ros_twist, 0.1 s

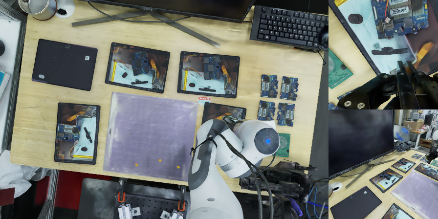R 484 -269 77, 3 1 -100, 52 85 3, 8. Camera 522 1 1103, -1 0 -100, 13 -99 0

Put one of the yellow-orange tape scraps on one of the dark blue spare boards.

twist: {linear: {x: 0.112, y: -0.237, z: -0.005}, angular: {x: 0.03, y: 0.03, z: -0.92}}
gripper: {position: 0.000}
